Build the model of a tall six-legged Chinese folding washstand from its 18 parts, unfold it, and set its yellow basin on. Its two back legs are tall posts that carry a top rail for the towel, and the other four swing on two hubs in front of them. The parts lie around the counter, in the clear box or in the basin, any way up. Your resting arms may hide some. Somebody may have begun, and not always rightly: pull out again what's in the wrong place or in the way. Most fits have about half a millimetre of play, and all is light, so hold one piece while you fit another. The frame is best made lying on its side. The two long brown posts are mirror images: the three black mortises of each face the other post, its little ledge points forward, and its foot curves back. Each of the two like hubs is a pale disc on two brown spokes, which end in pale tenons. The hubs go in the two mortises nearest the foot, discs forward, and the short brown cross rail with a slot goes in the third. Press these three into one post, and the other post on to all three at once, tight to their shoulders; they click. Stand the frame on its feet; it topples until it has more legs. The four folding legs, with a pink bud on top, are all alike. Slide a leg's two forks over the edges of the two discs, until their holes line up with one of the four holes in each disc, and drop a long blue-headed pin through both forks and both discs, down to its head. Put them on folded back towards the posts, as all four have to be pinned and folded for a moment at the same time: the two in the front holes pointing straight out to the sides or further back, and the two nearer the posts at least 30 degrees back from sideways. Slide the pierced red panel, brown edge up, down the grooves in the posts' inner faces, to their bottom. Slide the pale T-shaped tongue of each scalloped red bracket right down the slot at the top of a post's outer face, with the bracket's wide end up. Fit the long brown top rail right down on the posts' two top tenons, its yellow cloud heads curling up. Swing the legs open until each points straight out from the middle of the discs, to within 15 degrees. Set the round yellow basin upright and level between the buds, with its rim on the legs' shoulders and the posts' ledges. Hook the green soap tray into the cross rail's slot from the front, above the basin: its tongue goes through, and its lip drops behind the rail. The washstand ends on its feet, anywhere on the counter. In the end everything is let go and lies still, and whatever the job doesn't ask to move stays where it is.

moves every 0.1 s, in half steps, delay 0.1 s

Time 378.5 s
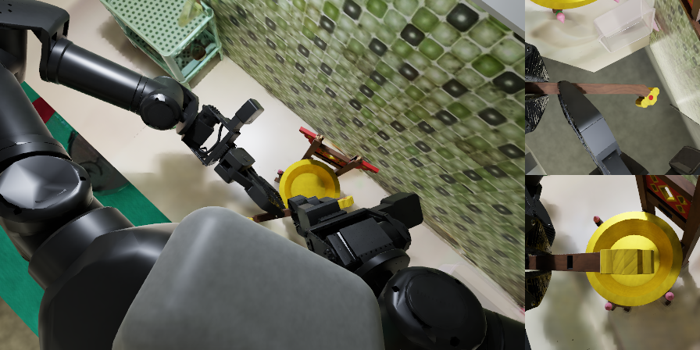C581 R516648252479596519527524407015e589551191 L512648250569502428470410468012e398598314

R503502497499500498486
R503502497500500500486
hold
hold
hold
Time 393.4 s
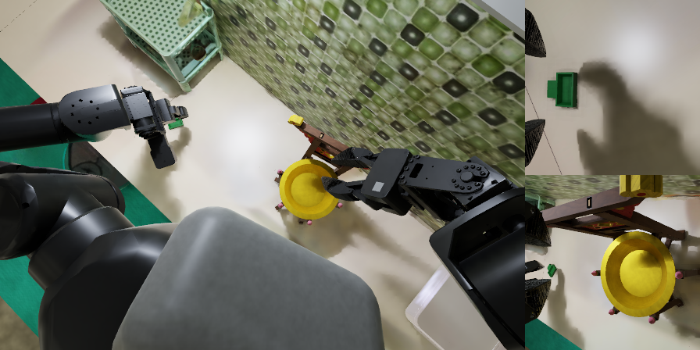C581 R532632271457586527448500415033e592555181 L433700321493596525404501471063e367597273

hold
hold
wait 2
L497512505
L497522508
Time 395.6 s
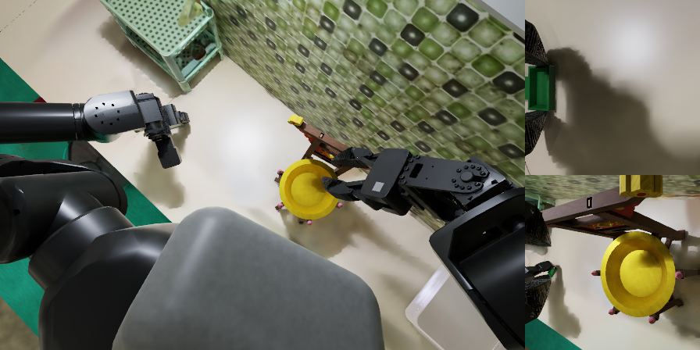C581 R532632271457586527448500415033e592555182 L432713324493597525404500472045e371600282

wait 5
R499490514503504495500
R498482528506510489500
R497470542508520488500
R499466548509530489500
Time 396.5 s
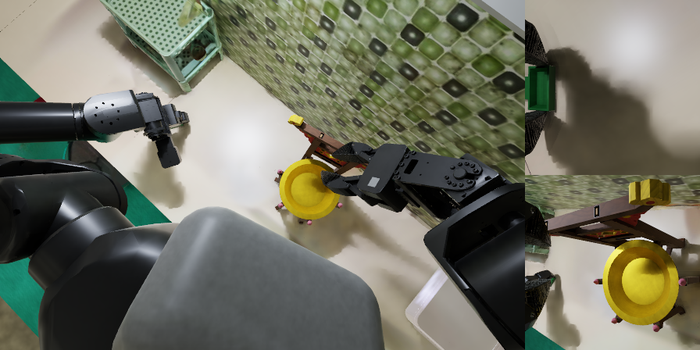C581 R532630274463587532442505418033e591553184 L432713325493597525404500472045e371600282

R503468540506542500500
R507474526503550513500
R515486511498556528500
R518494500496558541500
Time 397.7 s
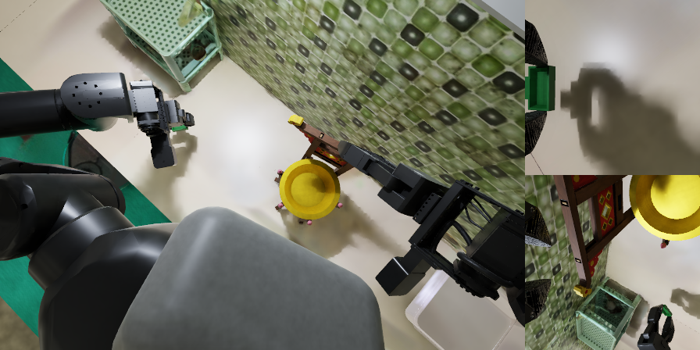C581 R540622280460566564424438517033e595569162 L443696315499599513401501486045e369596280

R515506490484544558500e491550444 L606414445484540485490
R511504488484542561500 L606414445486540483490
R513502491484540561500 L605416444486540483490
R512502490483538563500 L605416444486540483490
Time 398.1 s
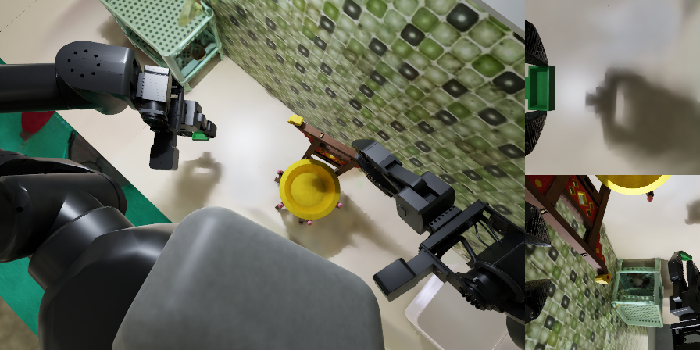C581 R543622279456555571466416543033e594577150 L463679302510599497401511512045e374594290

R515502490481536564500 L603422445490538482490
R515502490483534563500 L605430447496536483490
R516516481483530560500 L607450447504528489490
R512530468483524554500 L610468450513522494490
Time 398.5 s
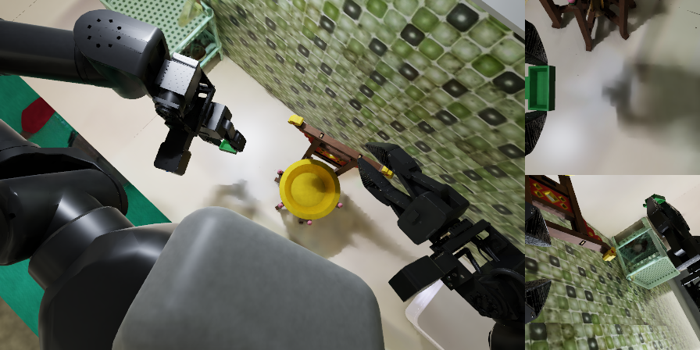C581 R546621277453543577518419556033e590581142 L484665291520597486409523534045e389587307

R514556449484518546500 L613488445523518502490
R516574433484514537500 L616500445531514505490
R520594419482512531500 L617508439532514507490
R518602411484512527500 L621512435531512508490
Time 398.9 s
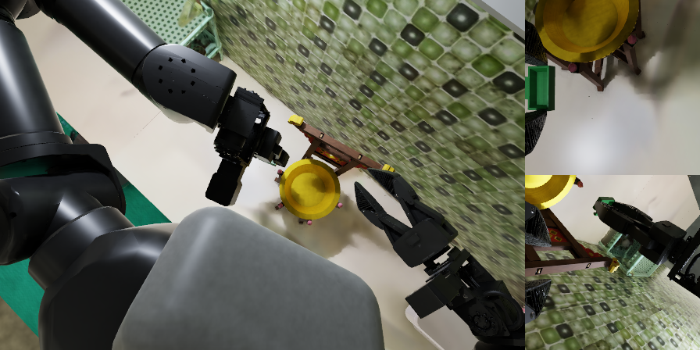C581 R548632266450536578547435560033e586585133 L508663283519598502411516544045e426573324

R518606429482510528500 L613512447528510508490
R515602450479510531500 L602510457525508505490
R514594501475510538500 L573508477518504503490
R513586539473510545500 L549506487510504502490
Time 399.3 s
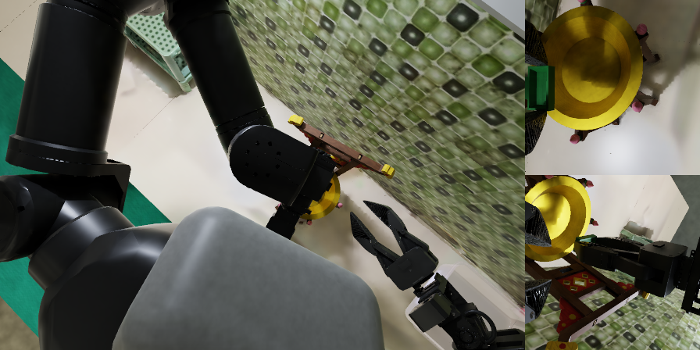C581 R552651254448535578563455563033e584588131 L529665274514597519413503550045e467570321

R509572572473506545500e543554595 L523502496
R509568584471506543500e531564597 L509500498e512492492
R504544575480506535500
R503534556484504524500
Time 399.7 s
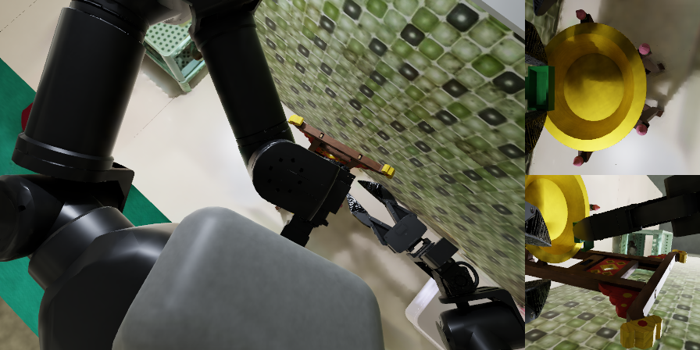C581 R554665268441532574576489565033e591597148 L533665273514597522414501551045e474570317

R505520527492502512500
R501506510
hold
hold
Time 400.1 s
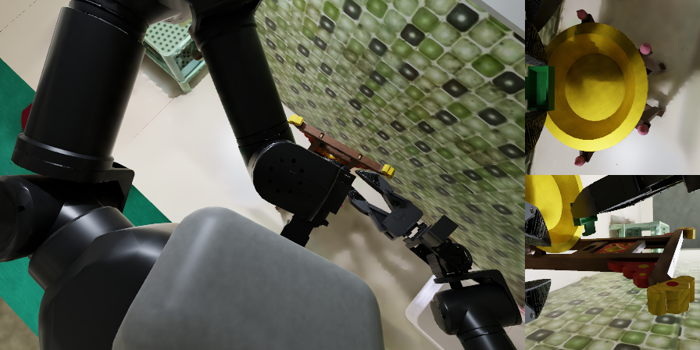C581 R554668273440531573577499564033e592601155 L533665273514597522414501551045e474569317

hold
R495504507498502501500
R491508511
R483510514500502503500
R479514518
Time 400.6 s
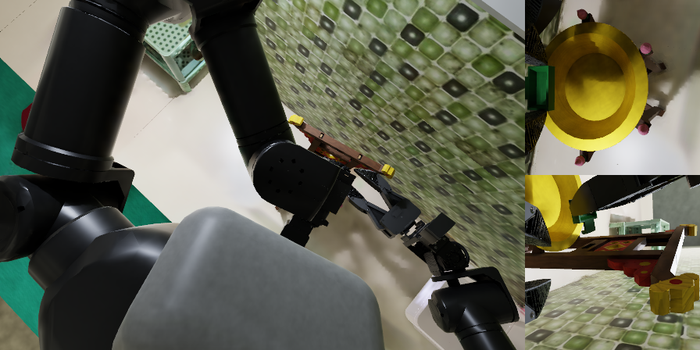C581 R553669274440531574578499563033e593601156 L533665273514597522414501551045e474569317

R482514518
R483512517
R489510515
R491506511
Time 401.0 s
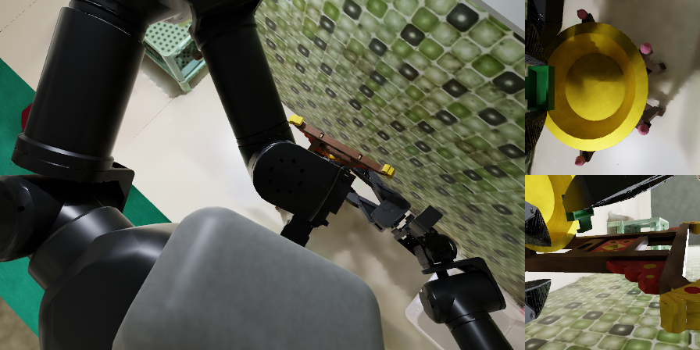C581 R550671278440530574578500563033e593603160 L533665273514597522414501551045e474569317

R497504505
hold
R500502500500502500467
R501500502500502500467
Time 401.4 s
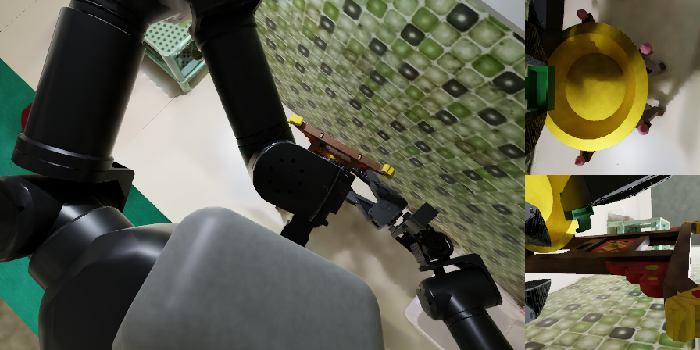C581 R549672279440530574578500562030e593604161 L533665273514597522414501551045e474569317

R499500498500500500475
R500500500500500500481
R500500500500500500481
R500500500500500500481
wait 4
L501500502
L504500505502500499490
L506500510504502499490
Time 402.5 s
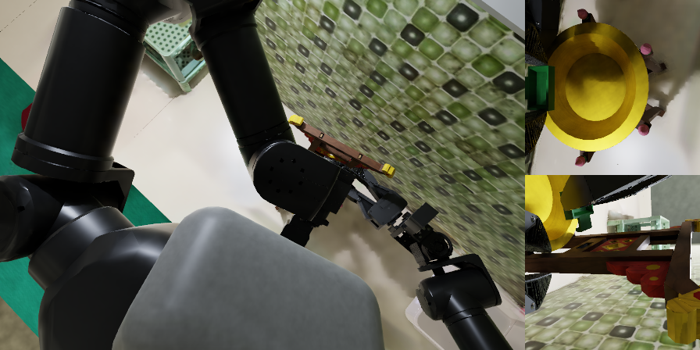C581 R549672279441530575578500562020e593604161 L534665273514596522414501551045e474569317

L509500513
L509500511
L508500509
L505500506
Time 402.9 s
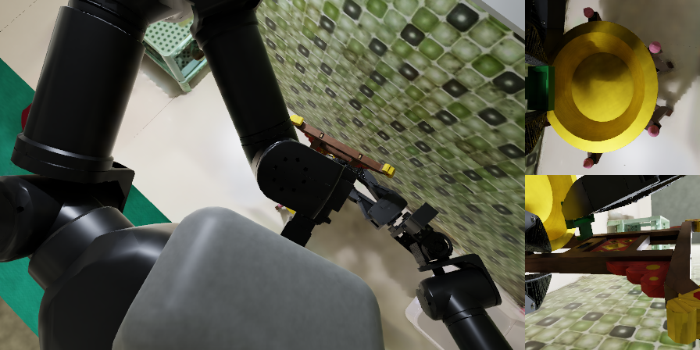C581 R549672279441530575578500562020e593604161 L535665275514596524414500552045e474568317

L501500504
hold
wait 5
L501500502
hold
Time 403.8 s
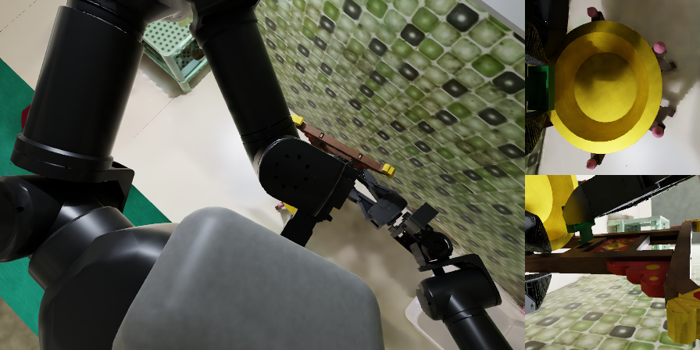C581 R549672279441530575578500562020e593604161 L535665276515596524414500551045e474568317

L503500503
L505500506
L504500507
L502500506
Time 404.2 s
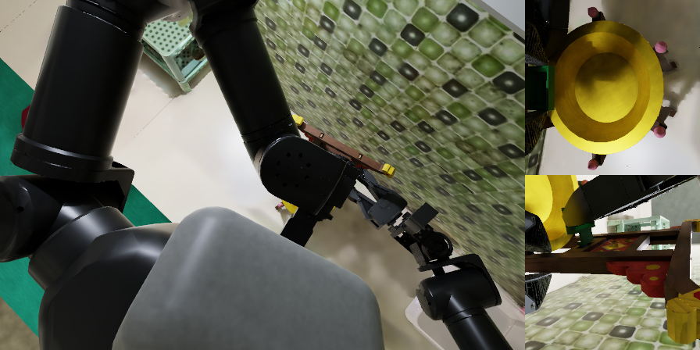C581 R549672279441530575578500562020e593604161 L536666276515596524414500552045e474568317

L502502506
L504502505
L504502505
L504502505
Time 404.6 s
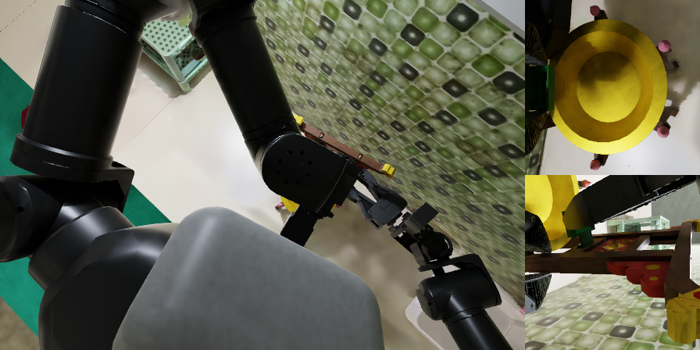C581 R549672279441530575578500562020e593604161 L536666277514596524414500552045e473568317

L503500503
L503500503
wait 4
L503500503
L502500506
L504500507
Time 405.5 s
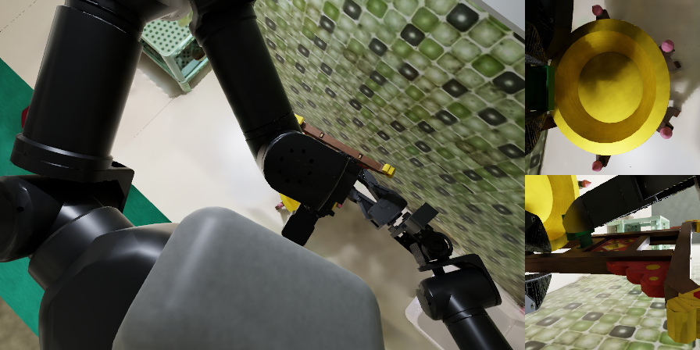C581 R549672279441530575578500562020e593604161 L537666278514596524414500552045e473568317

L505500509
L506500510
L504500510
L502498509
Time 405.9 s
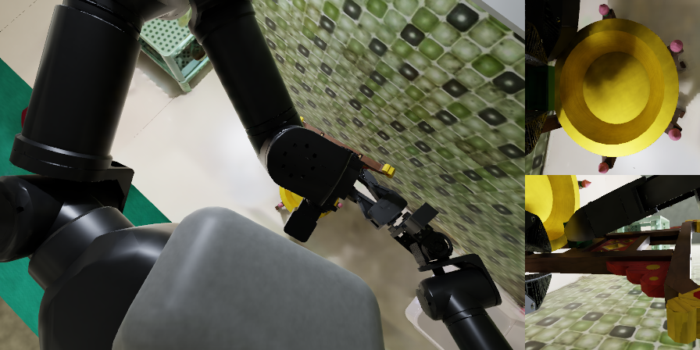C581 R549672279441530575578500562020e593604161 L538666280515596524414500551045e472568318

L502498506
L501500504
hold
hold
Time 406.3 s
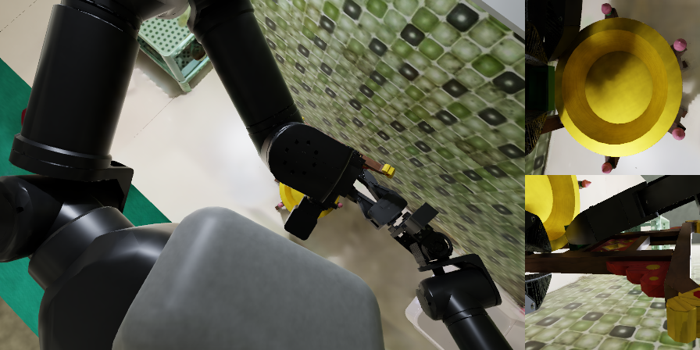C581 R549672279441530575578500562020e593604161 L538666280515596524415500552045e472568318

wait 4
L500502503
L500506503
L498508501
L498508501
L498508501
L498508501
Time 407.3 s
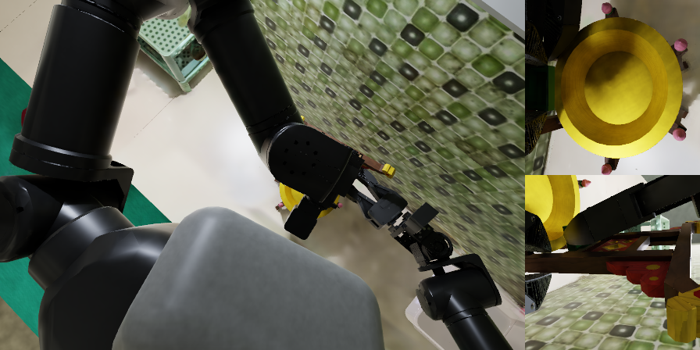C581 R549672279441530575579500562020e593604161 L538667280515596524414501552045e472569318

L498506501
L498504501
hold
hold
R499500498500500500514 L498502501503500500514
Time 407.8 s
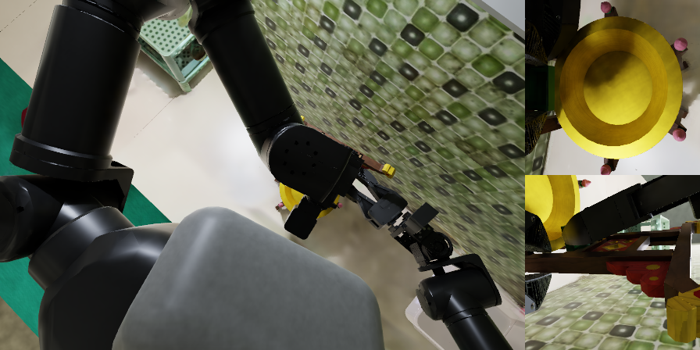C581 R549672279441530575579500562020e593604161 L538667280515596524414501552046e472569318

R499500498500500500510 L498502501503500500510
R499500498500500500508 L497502500500500500508
L498500491
L498500491
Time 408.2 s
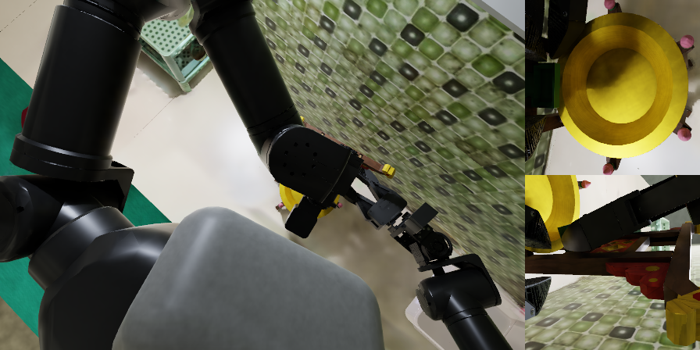C581 R549672279441530575578500562028e593604161 L538667282515596525414500551054e472569318

L499500490
L499500490
L499500490
L498500491
L498500491
L499500490
L499500490
L499500490
L498500491
L498500491
L499500493
L499500493
L499500493
L499500493
L499500493
L499500493
L499500496
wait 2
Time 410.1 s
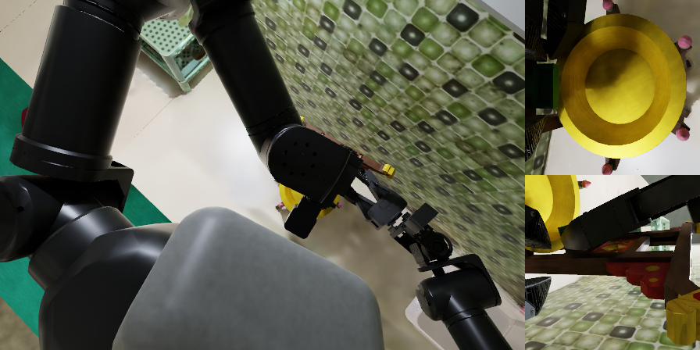C581 R549672279441530575578500562028e593604161 L538668281515596525414500551054e472569318

hold
L498492494
L495486491
L493472485
L489462481
R506496492 L483444477499504496500
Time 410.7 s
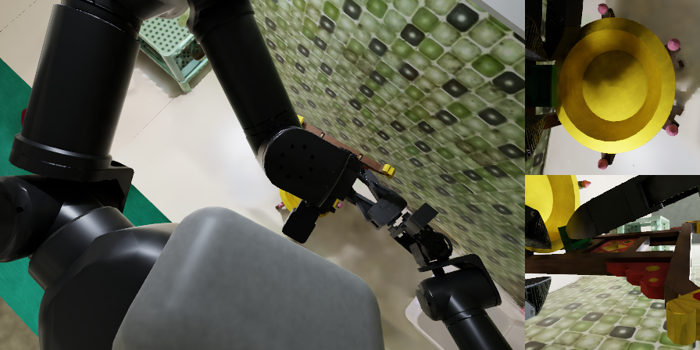C581 R549672279441530575578500562028e593604160 L536664278514596524414500551054e471567318

R514494485 L476432478499508493500
R522488473 L471410491497514487527
R528482465 L466394500494518481527
R528472452495502491509 L466384516495520476532
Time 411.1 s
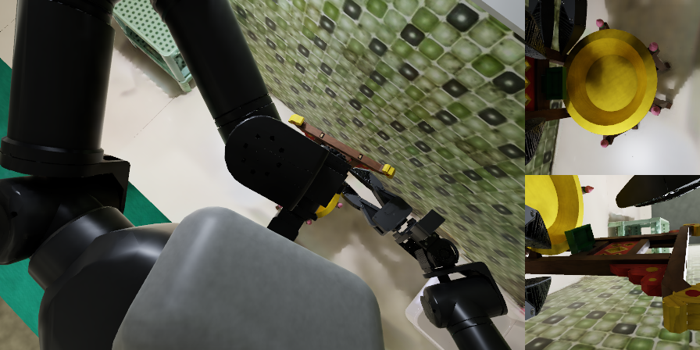C581 R552670275441530575578501562028e592602156 L531650275522595520419506558067e461562320

R524464442491504484509 L466384522496522474519
R513442433489504472539 L474406522497516479510
R506434424484506463535 L484428519498512483500
R493418427485506455540 L494464511498506491500
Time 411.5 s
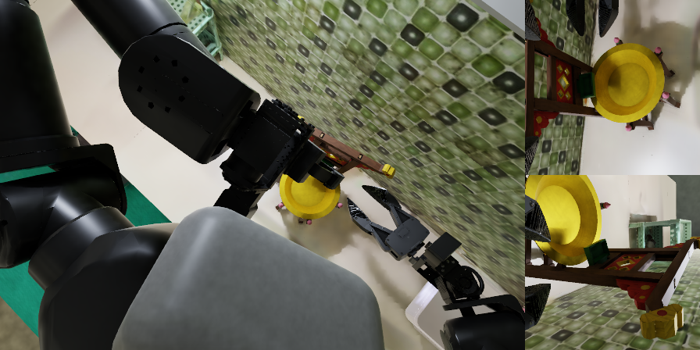C581 R556665261449546572580495560051e588592140 L525630278538592513430519569092e435558323

R485416428485504449533 L500486506
R479422439487500451523
R478434447486496454512 L501496502
R480448462490496464500
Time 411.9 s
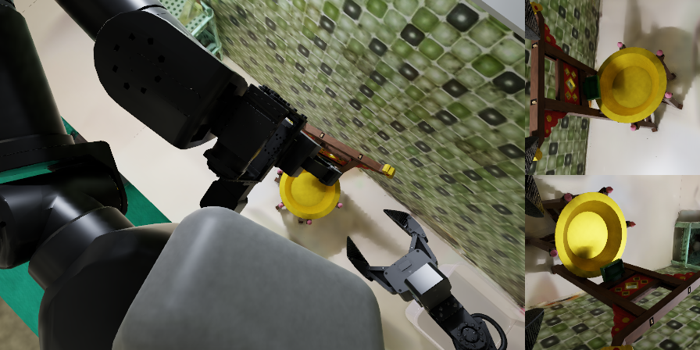C581 R554652246471570565577477559091e576582121 L524627278540591512432521570092e429559323

R483460475493496474500e495480494 L501498504
R494478490497498484500e501484502
R499492498
hold
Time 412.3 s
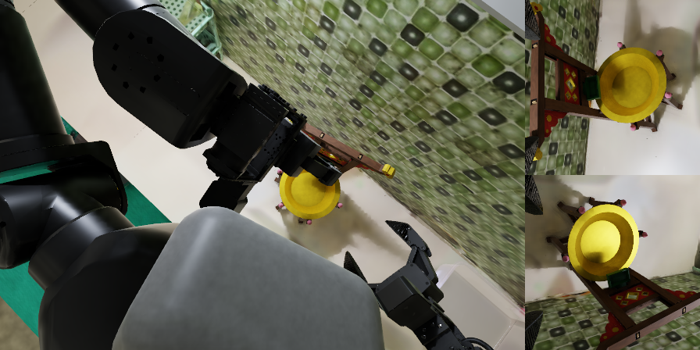C581 R552646241482576562572468562093e574580119 L524627278540591511432521570092e429559323

hold
hold
hold
hold
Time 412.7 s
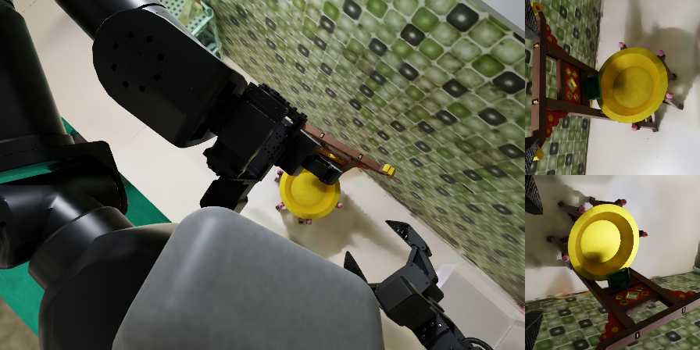C581 R552646241482577562572467562093e574579119 L524627279540591512432521570092e429559323

hold
hold
hold
hold
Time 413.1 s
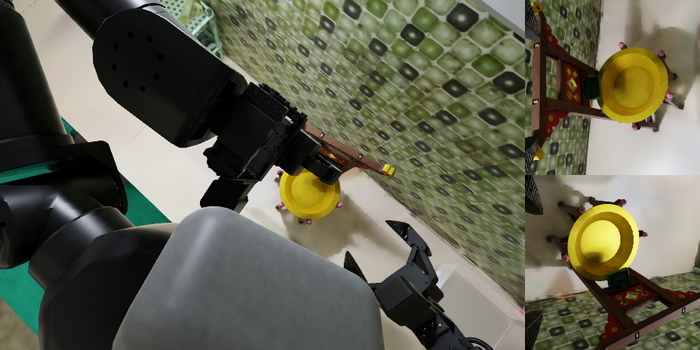C581 R552646241482577562572467562093e574579119 L524627279540591512431521570092e429559323

hold
hold
hold
hold
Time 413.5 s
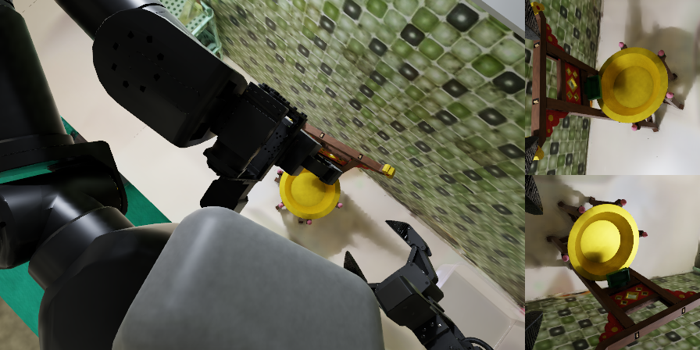C581 R552646241482577562572467562093e574579119 L524627279540591512431521570092e429559323

hold
hold
hold
